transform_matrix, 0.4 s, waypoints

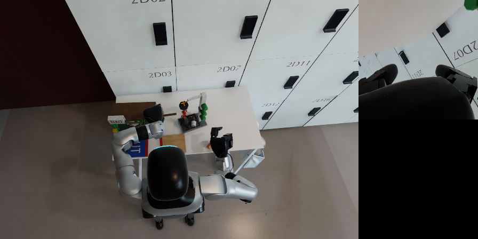R 275 -259 129, 76 -53 -39, 65 57 50, 58, tips -18 50 129, -20 118 126, -50 44 58. L 376 40 161, 33 -21 -92, 95 4 32, 9, tips 6 76 120, 9 92 126, 46 41 54. Camera -126 -34 1085, 46 -1 -89, -7 -100 -2
right matrix: 0.047 0.652 0.756 0.275 0.635 0.565 -0.527 -0.259 -0.771 0.505 -0.387 0.129; gripper: 0.058; thumb: -0.018 0.050 0.129; index: -0.020 0.118 0.126; middle: -0.050 0.044 0.058
left matrix: 0.029 0.945 0.325 0.376 0.977 0.043 -0.211 0.040 -0.214 0.324 -0.922 0.161; gripper: 0.009; thumb: 0.006 0.076 0.120; index: 0.009 0.092 0.126; middle: 0.046 0.041 0.054

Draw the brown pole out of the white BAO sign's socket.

right matrix: 0.047 0.651 0.758 0.275 0.635 0.566 -0.526 -0.259 -0.771 0.506 -0.387 0.129; gripper: 0.063
left matrix: 0.029 0.945 0.325 0.379 0.987 0.025 -0.160 0.038 -0.159 0.325 -0.932 0.175; gripper: 0.000
